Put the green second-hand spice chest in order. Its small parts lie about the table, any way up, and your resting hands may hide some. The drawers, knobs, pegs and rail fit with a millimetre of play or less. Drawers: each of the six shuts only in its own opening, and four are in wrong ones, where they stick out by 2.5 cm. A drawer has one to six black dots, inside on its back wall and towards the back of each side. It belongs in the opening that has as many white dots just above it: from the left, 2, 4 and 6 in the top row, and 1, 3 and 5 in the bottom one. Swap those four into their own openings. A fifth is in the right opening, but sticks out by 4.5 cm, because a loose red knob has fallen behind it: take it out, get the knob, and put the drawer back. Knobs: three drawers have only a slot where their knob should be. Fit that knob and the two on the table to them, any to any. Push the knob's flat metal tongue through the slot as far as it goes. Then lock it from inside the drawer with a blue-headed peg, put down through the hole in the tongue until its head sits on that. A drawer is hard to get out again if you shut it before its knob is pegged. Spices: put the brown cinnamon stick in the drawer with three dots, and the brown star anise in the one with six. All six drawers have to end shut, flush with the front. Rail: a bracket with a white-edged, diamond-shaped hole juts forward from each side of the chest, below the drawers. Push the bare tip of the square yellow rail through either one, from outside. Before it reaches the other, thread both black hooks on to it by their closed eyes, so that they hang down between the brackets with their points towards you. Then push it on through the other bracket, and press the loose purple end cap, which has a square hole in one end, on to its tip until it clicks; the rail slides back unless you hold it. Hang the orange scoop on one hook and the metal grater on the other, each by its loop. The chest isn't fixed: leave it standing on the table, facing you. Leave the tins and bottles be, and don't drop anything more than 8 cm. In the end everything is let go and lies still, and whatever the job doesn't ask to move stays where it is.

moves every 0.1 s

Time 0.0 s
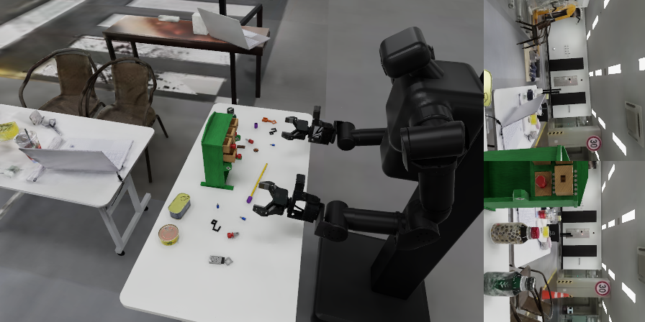C543 R539720543403497524524501597107e673698513 L505712433403490521521507598107e640701400

R502497500499499493460 L504499502498501493460
R505494500498497486460 L508497503496503485460
R508487500498497484465e523491528 L512492504495504483465e510493471
R508488500498497484484e519491537 L512492503495504484484e501494465
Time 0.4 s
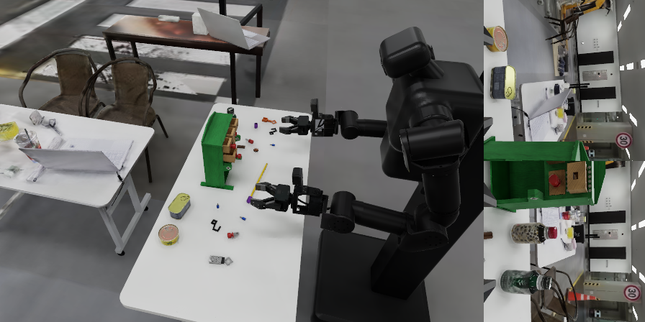C543 R541719544404514522523501597069e678697516 L507712434403509524524507597068e643700395

R506487496500495484495 L512492505494505484500
R506487497499496484500 L511492505495504484500
R506485500498497485500e494498530 L510490505495503484500e479500481
R505483502499497485500e486500533 L509489504495503484500e470502482
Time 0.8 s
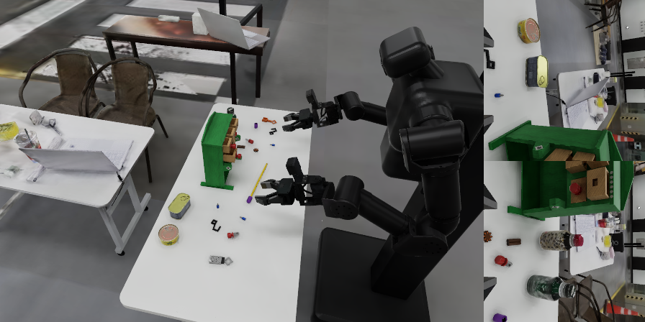C543 R545716542410542515516500599065e678696528 L513712436412539528532506594065e637699388

R504484502500496485500 L509488504494505485500
R502482502499496486500 L507488503495504486500
R502482503499497486500 L506488503496503485500
R501481504499498486500 L506488504496503485500
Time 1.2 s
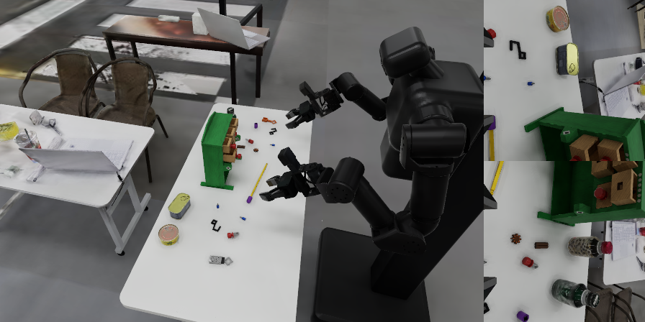C543 R548714542423564509510499599065e666698535 L518711437426561529540504592065e623701389

R497484503499499493500e465504510 L501488503498502493500e463499503
R495484503499499495500e471496526 L499490500497501493500e456488472
R502493506500499491500 L503497497496501489500
R502491509500499490500 L504495495495501487500e448478465
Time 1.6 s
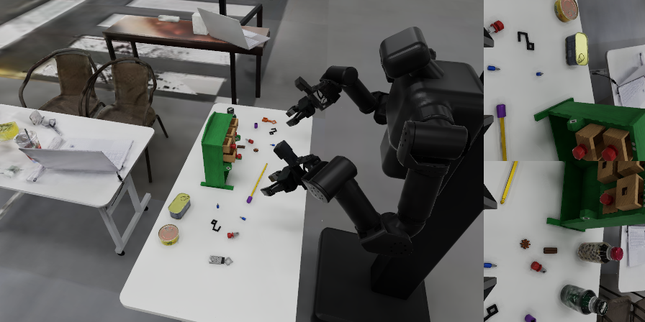C543 R549710540430571505508500600065e653697543 L520709440433568529543503590065e609699385

R502491508500498489500e473479547 L505492494495502485500e447476469
R503491508500498487500e477473551 L506491493495502484500e447469464
R503491507499498487500e482465555 L506491493494502483500e449463459
R502495507500499491500e491470543 L503495492495501487500e462466464
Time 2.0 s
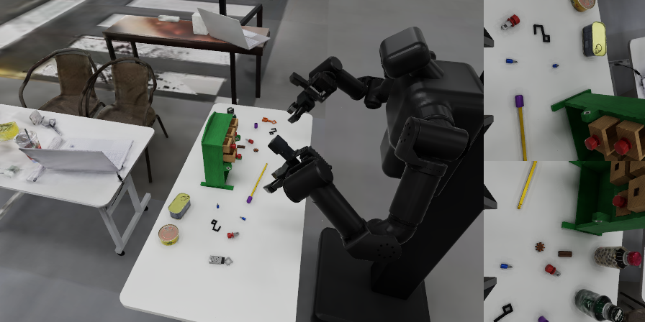C543 R550707541441581502505502600065e646689559 L523707441446579529546499589065e596692376

R500499508502500496500 L499499492496500493500e480479479
L499501496
hold
hold
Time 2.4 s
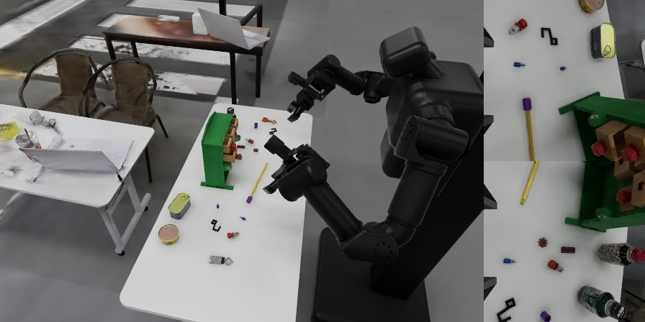C543 R550707542443582502505501600065e646685564 L523707439449582527546499589065e591687371

hold
R499509512501502500465
R498518524501504500465
R499521525499505500475e515498503
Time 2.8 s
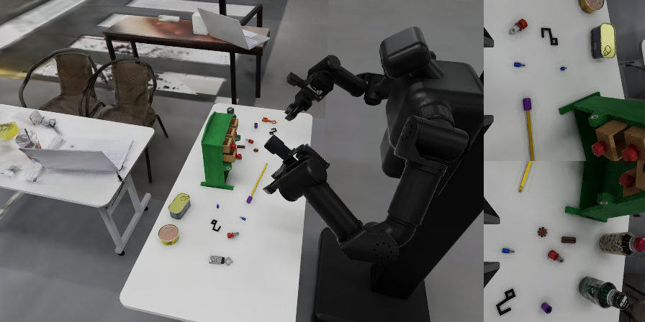C543 R549711548442582505508500600034e647686562 L523707439449582527546499589065e591687371

R499521525499506500493e518491511
R501523530501505499500
R501523526500504499500
R500522527500505499500e513488512
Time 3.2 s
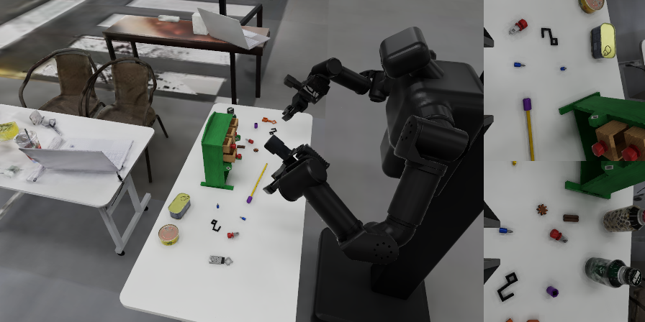C543 R547719559442581509515501599031e653684565 L523707439449582527546500589065e591687371

R500523528500505500500e512486514
R502524528501505499500
R502524525500505498500
R499524527500505499500
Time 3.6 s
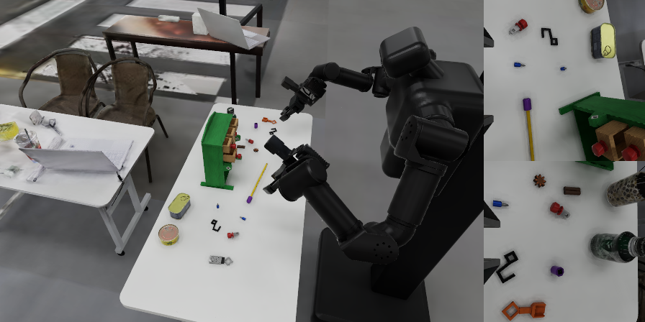C543 R547727570443581513522500597031e656681568 L523707439449582527546500589065e591687371

R499521527500505500500
R500522526500505499500
R500524527500505499500
R499522526500504500500
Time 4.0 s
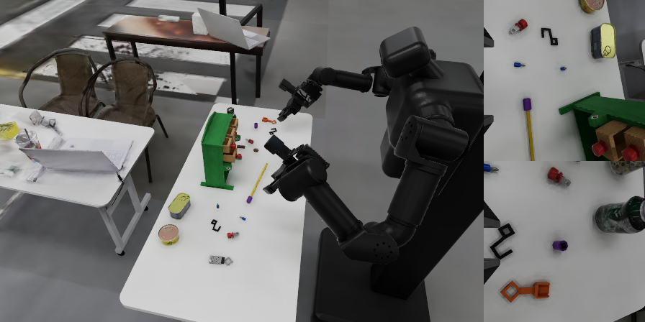C543 R546736581444581517529500596031e655680569 L523707439449582527546500589065e591687371

R498521526500504500500
R498521527500505499500
R498519525500505499500
R498511515
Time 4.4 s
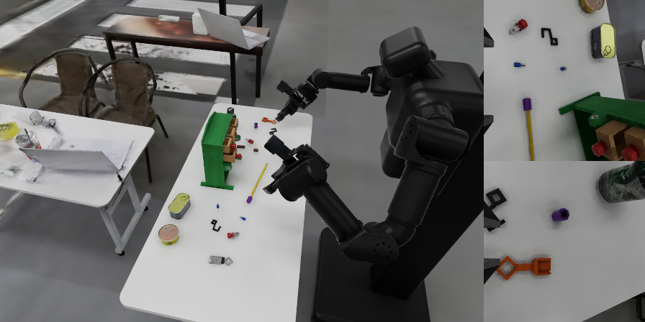C543 R545744591446582521535499594031e653680569 L523707439449582527546500589065e591687371

R498509510500502501500
R498510511500502501500
R500511511499502500500
R499508509499502500500
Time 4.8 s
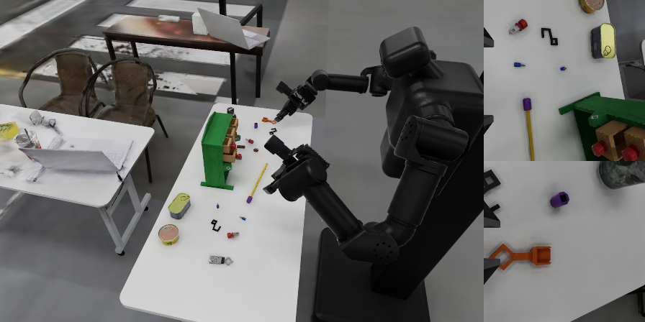C543 R545747596446581522538500593031e652680569 L523707439449582527546500589065e591687371

R498506508
R498506505500501500500
R499505505
R499505504500501500500
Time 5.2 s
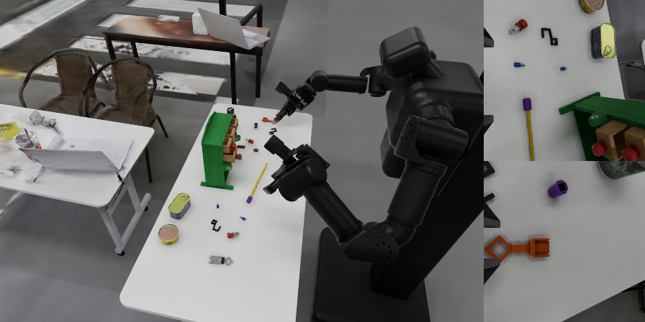C543 R545749598447581523539500592031e651680569 L523707439449582527546500589065e591687371

R499505505
R499504504
R499502502
hold
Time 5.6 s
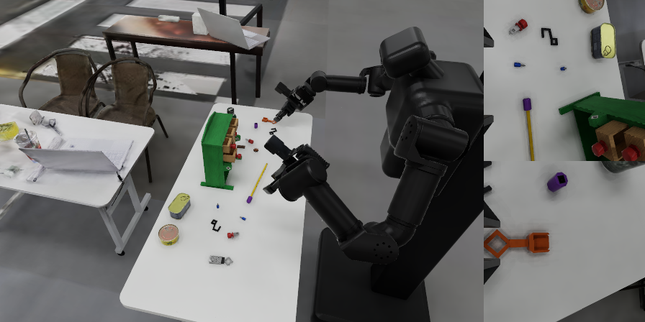C543 R544751600447581523540499592031e650680569 L523707439449582527546500589065e591687371

hold
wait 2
R493504503
R487508506500498500500
R484508506
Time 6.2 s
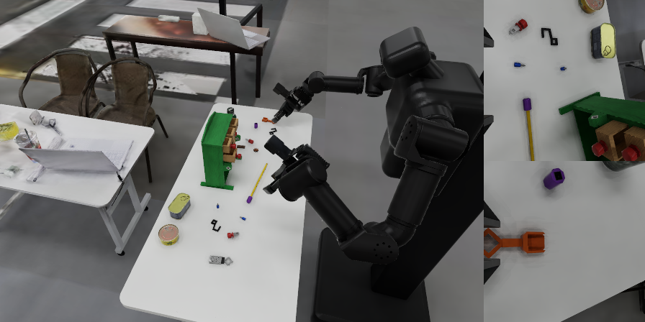C543 R542753601447581523538499592031e647680569 L523707439449582527546500589065e591687371

R487505506500498500500
R490503503
R492503503
R492503502
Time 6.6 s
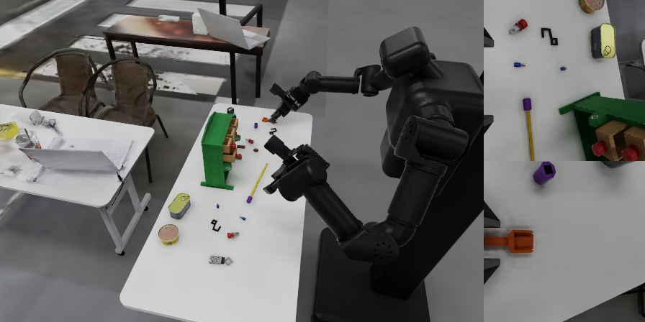C543 R538755603446581522537499593031e642680569 L523707439449582527546500589065e591687371

R492503502
R495502501
R496502500
R496502500
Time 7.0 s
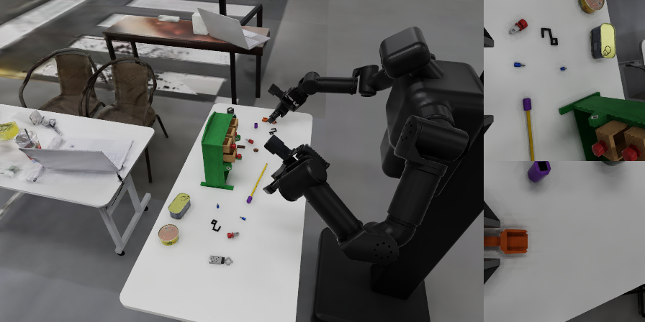C543 R536756604446581522537499593031e640680569 L523707439449582527546500589065e591687371

R495502500
R496501501
R498500500499500500470
R499500500499500500470
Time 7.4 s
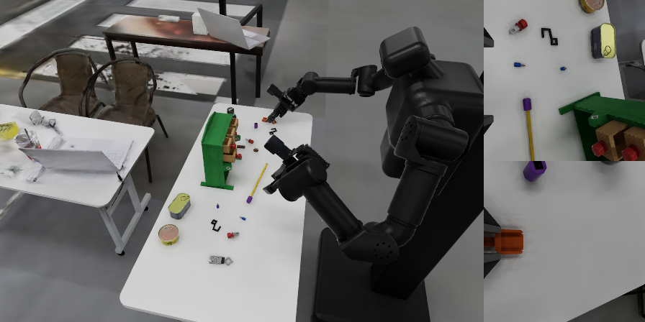C543 R535756604446582521537500593015e638680569 L523707439449582527546500589065e591687371

R500500499500500500481
R500501499500500500492
R500501499500500500492
R500500499500500500492
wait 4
R501489500 L502497507507497497476
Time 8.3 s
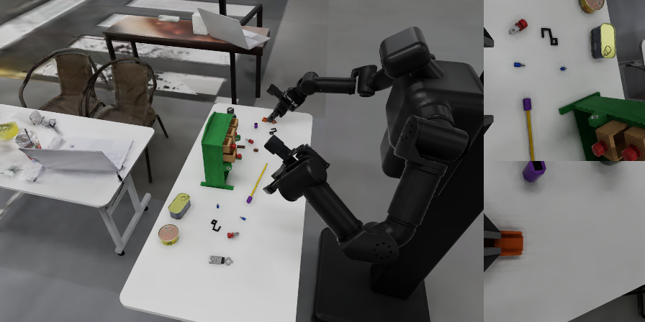C543 R535756604446582521537500593009e639680569 L523706439449582527545498589061e592687371

R501478500 L505495514514493495476
R497472493503494506492 L506495517517492494483e514503494
R495474483506489511492 L507495517517492494495e514501491
R500483473507487512492 L506495513515492494500
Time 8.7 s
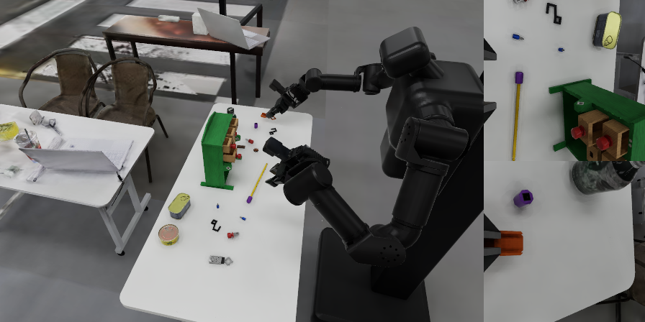C543 R533745599436574519528499596009e646678571 L524704446452578540534474590041e597689371

R501486470507487512492 L508495516517493493500
R501487468507487512492 L507494517517493493500
R500488468506486512492 L507494517517492494500
R500489467506486512492 L507494517517492494500
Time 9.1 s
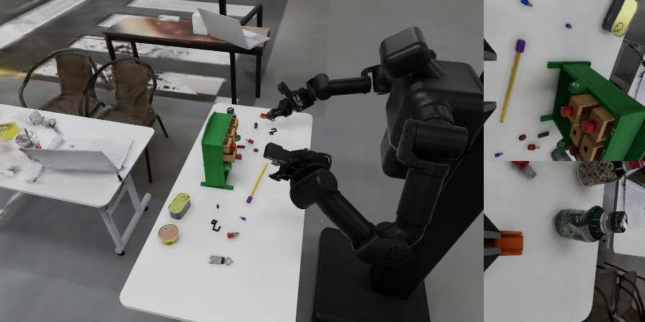C543 R531738586420559512510493599009e656678571 L527701453454571554521450584040e605695376

R500489468507487512492 L507494516517492494500e523510511
R499489466506487512492 L506494516517492494500e523509511
R499490466506487512492 L507495516517493493500
R498489467507487512492 L507494517517493493500
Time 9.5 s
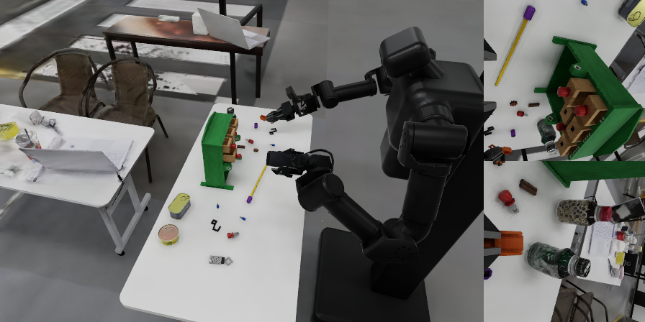C543 R530732573409542502494483598009e661679569 L529698460453560565507430571040e614699381

R498489466506486512492 L506494516517492494500
R497489467506487512492 L506494516517492494500e525504507
R497490469506487512492 L507494516517492493500e523501500
R497489467506487512492 L508495516516493493500
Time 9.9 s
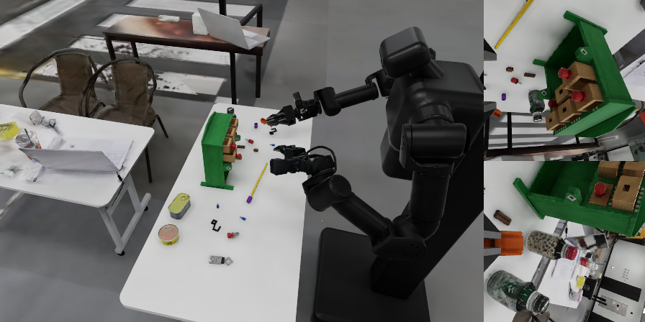C543 R529728561405527488481473594009e661681567 L530696465450549572495416554040e622700385

R496488469506487513492e494512489 L509495517517493493500
R495487468506487513492e491513488 L507495517517492494500e524500507
R495488470506488513492 L507495517517492494500e521498501
R494486469506488513492 L507498511509497496500
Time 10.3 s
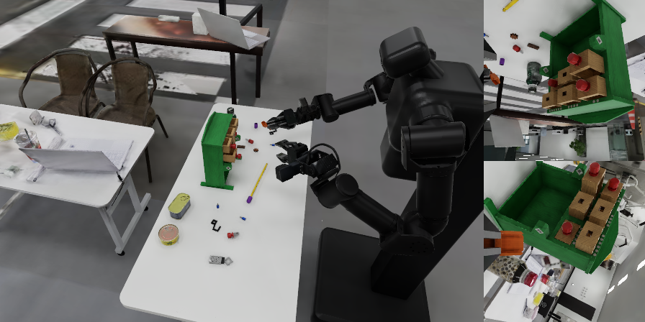C543 R528722546405509470469458585009e657685563 L533693473446535576481406529040e631701388

R494487469506487513492 L505500505503500498500
R494486468506487513492 Le493496482
R494486469507488513492 Le491495477
R494486468507487513492
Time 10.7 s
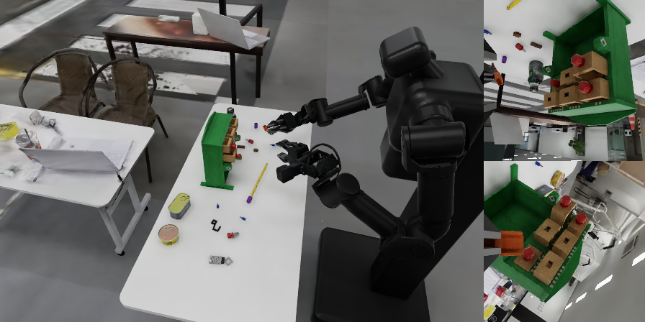C543 R527717533412496453463444574009e649689559 L533693473446534577480406528040e630700384

R493486469506487513492 L501499501
R492485469506487514492
R493485468507487514492 Le492495482
R492484469506488514492 Le491494481
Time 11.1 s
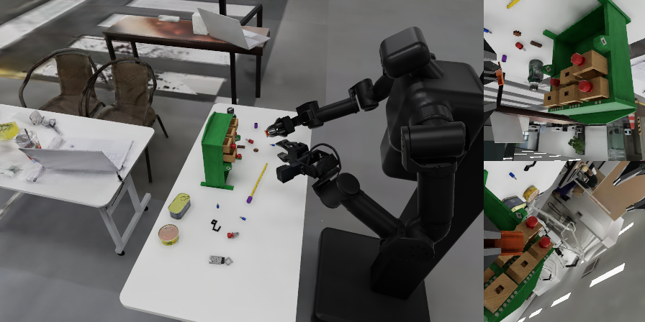C543 R526712519425485436462431561009e635690555 L533693473446534577480406528040e629699382

R492484470506488513492
R492484469506487513492
R492483469507487514492
R491483469507488514492
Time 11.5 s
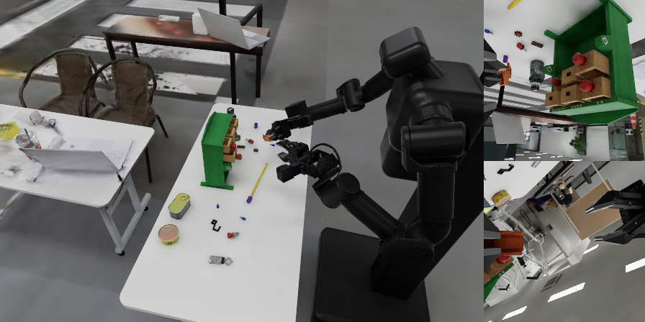C543 R525708505442479422466419547009e619687551 L533693473446534577481406528040e628699380

R491481470506488514492 Le495497490
R492486483503493508492 Le495497491
R491486486503493507492
R497492482504492508492e471477498
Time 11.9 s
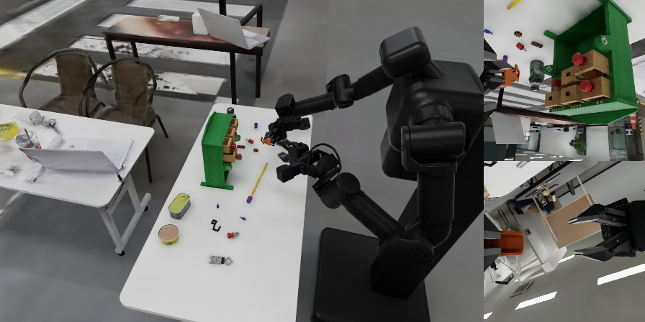C543 R524705498453477415470413540009e607681548 L533693473446534577481406528040e627698378

R494486480504492509492
R498494488505494505492
R497495491503496504492
R498496491502496505492
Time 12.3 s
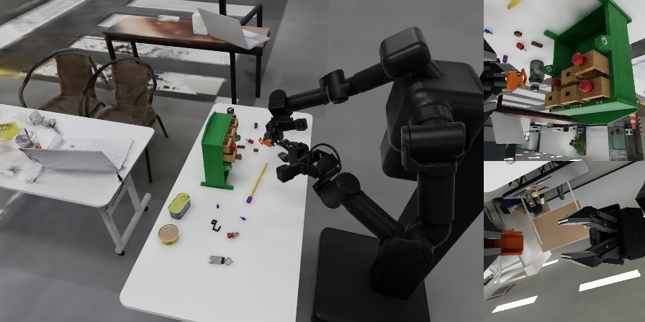C543 R523701492462477410475409534009e599674546 L533693473446534577481406528040e627698378

R498494489502496505492
R497495492503496503492
R498496493502497503492
R498495493502497503492e492490500
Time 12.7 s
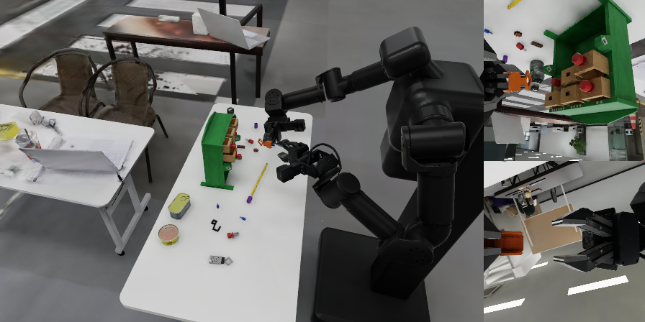C543 R522700489468477408478407530009e595671544 L533693473446534577481406528040e627698378

R499497493502497503492
R501500494504496503492
R499498497
R499499499
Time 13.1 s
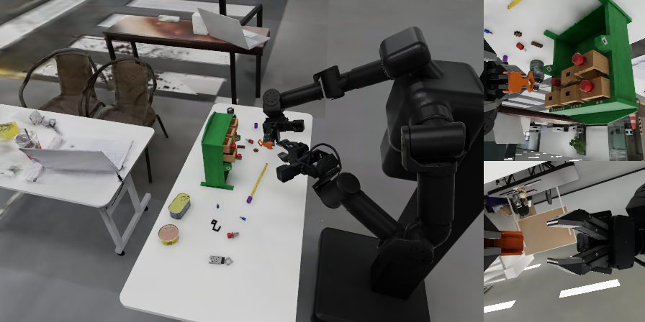C543 R522699486472478407481406528009e592668543 L533693473446534577481406528040e627698378

hold
hold
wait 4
L496502507
L491505514500499500500
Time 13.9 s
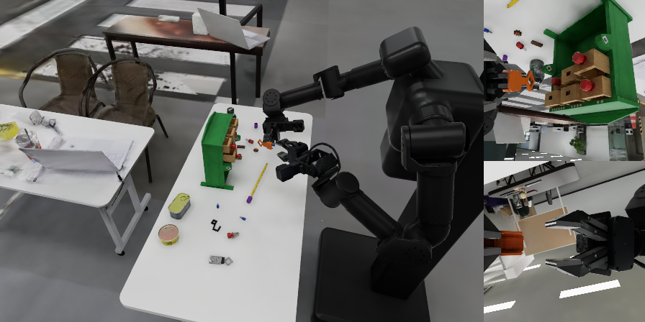C543 R522699486472478406481406528009e592668543 L532693475446534577481406528040e626698379

L493505511
L494504510
L493505509500499499500
L493505510e488501502
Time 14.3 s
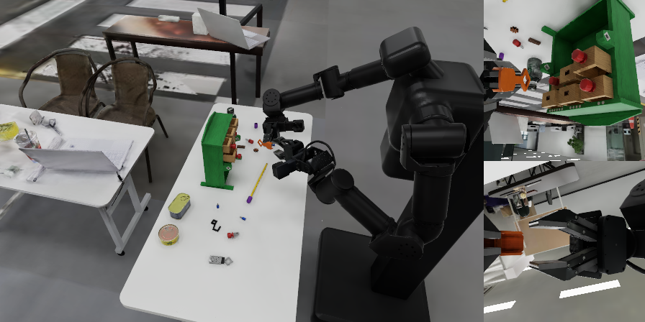C543 R522699486472478406481406528009e592668543 L529695479445534576480406527040e623700383

L495504508e489499498
L496504506
L496504506
L495504505
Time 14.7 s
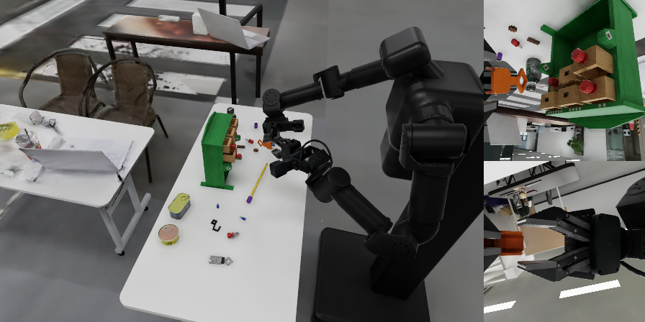C543 R522699486472478406481406528009e592668543 L528696481445534576480406527040e620700383

L496503505
L497502504
L497502503e492498496
L498502502499499500460e493498495
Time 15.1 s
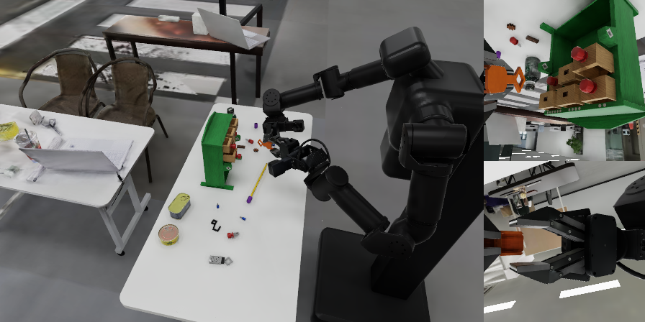C543 R522699486472478406481406528009e592668543 L527697483445534576479406527040e618700384

L500502501499500500460
L501501501500500500472
L501500500500500500476
L501501500500500500476
L501501500500501500476
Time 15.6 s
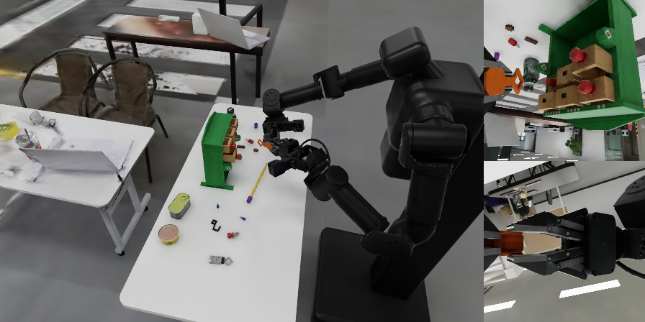C543 R522699486472478407481406528009e592668543 L526697483444534576479406527025e617700383

L501500501
L500500501
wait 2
R500500500500500500516
R500500500500500500516
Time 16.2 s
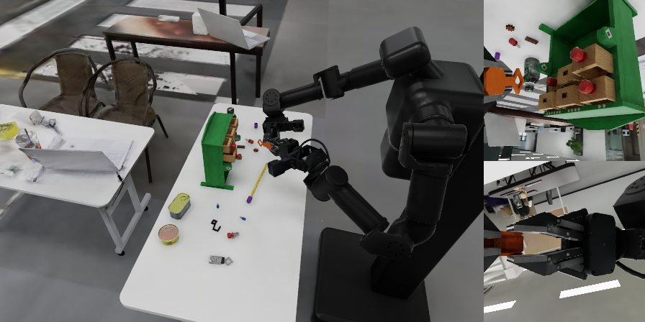C543 R522699486472478406481406528015e592668543 L526697483445534576480406527025e617699383

R500500500500500500513
hold
hold
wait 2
R502501506
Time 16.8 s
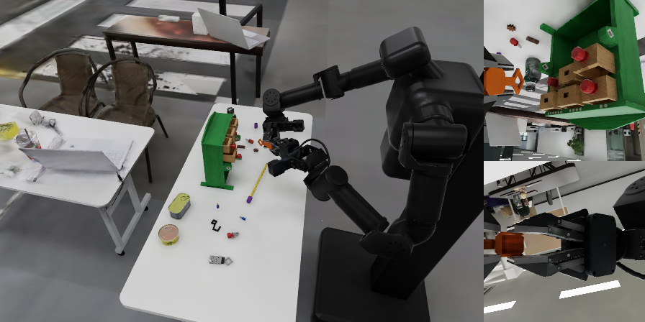C543 R522699486472478406481406528023e592668544 L527697483445534576480406527025e617699383

R504503513
R504504516
R503503514
R503502511
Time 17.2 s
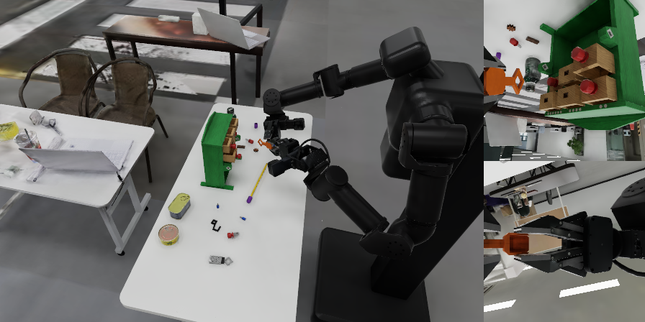C543 R523700491472478407481406528023e592667545 L527697483445534576480406527025e617699383

R503502510
R502502509
R502502508
R502502508
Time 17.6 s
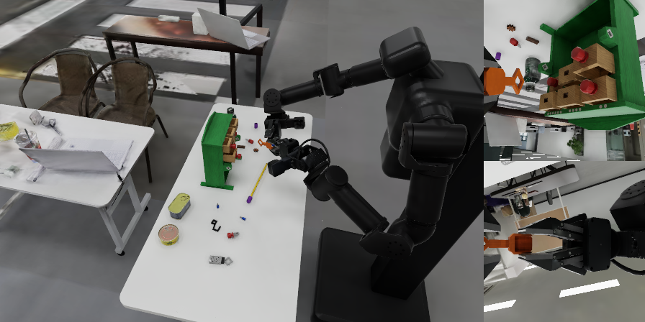C543 R524701494472478407481406528023e592667545 L527697483445534576480406527025e617699383

R502501508
R501501505
R500500503
hold
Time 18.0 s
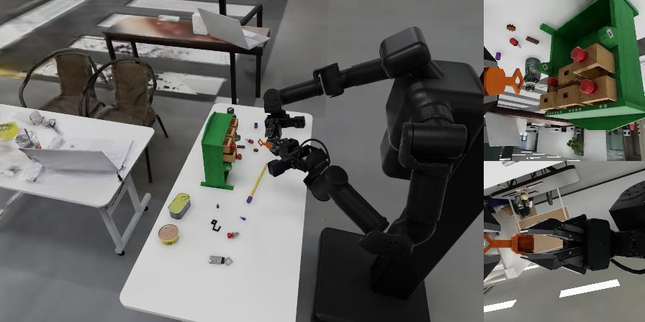C543 R525701496472478406481406528023e592666546 L527697483445534576480406527025e617699382

hold
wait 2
R499502502497503497509 L497498485
R498503504495506494509 L495496470
R499506505494508493507 L493495462
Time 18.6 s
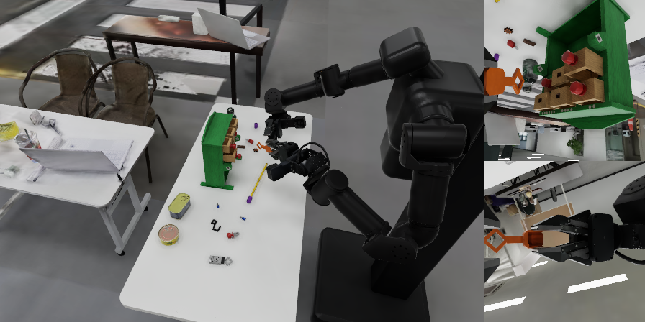C543 R524701496466476409478408532031e594668546 L525696476445534576479406527025e617697377

R500505505495506495500 L496496475
R499505503495506495500 L495496475
R496504500494507494500 L496495471
R497506500493508493500 L493495463
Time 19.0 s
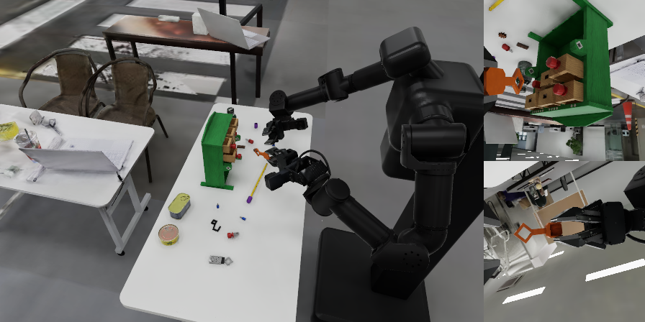C543 R522702497456473414474413541032e599674547 L523694464445534576479406527025e618693369

R499506500495505495500 L496497475
R498505500495505495500e513509505 L496497475
R495503499494507494500e518512506 L496495470
R501512495496506492500 L492495462
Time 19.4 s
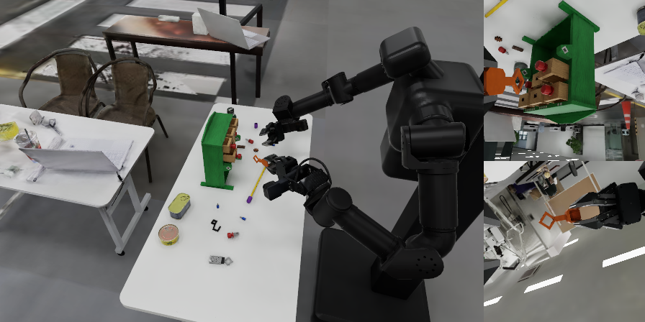C543 R520703497446470421472418550032e605679549 L521692453445534577480406527025e619689362

R502510497496504495500 L495498474
R499507497494506494500 L498500489
R492504497491510491500
R496508494489511489500
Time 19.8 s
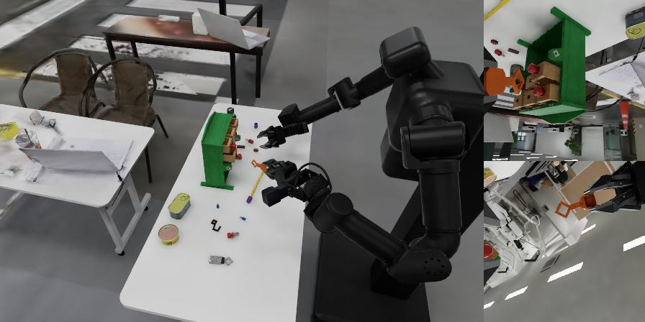C543 R517705496434469431471427561032e615685549 L520692448445534576479406527025e620686358

R497510494490512489500
R496508494490512489500
R497507494489511489500
R496507494489511489500
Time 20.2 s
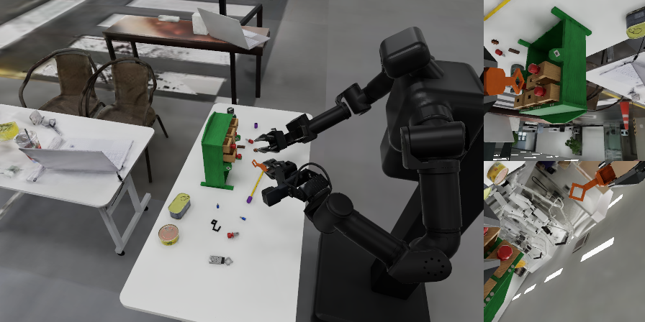C543 R514708495419472449473441576032e626691548 L520692448445534576480406527025e620686358

R495507493490511489500
R495505492489511489500
R495504493489511490500
R495504493489512490500
